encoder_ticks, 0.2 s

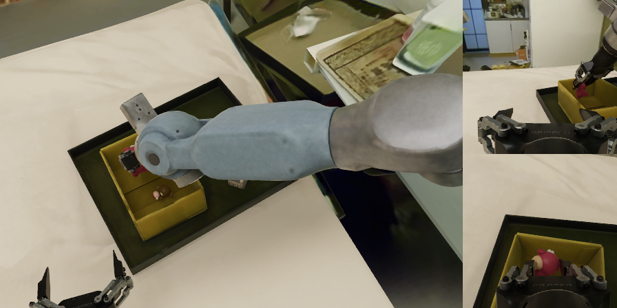R joints -152 -90 88 50 134 -20 31, 736 66 92, 57 15 -81, 27 -96 1, 39. L joints 73 -80 -31 -114 -8 25 5, 536 212 157, 95 -14 -29, -15 -99 -1, 104. Camera 186 104 892, 49 -22 -84, -41 -91 0
315,1025,3050,2622,3573,1823,2399,39,2876,1142,1693,749,1952,2327,2104,104

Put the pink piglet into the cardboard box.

293,1025,3067,2606,3556,1821,2400,0,2876,1142,1693,749,1952,2327,2104,104
